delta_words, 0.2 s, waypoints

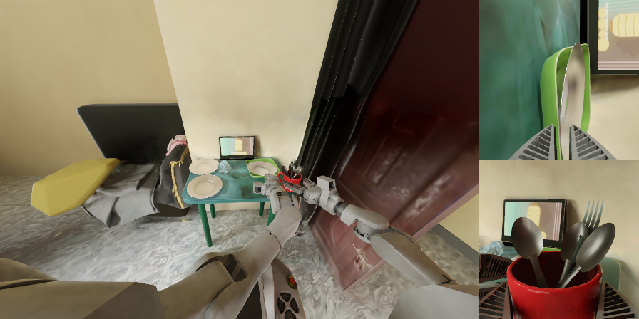R 279 462 557, -41 18 89, 91 0 42, 91. L 163 512 643, 2 36 93, 1 -93 36, 14. Base. Camera 575, 0 52 86, 100 0 0

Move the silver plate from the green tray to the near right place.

R close 41 L right 2 down 5 away 9 tipaway 0 close 1 B500500500
